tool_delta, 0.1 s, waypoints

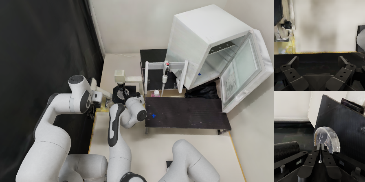R -124 957 607, -40 50 77, 23 87 -44, 1. L -301 864 418, -1 100 -3, -1 -3 -100, 85. Camera 1177, -2 83 55, 100 3 0

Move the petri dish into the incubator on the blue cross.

R498511489500500500499
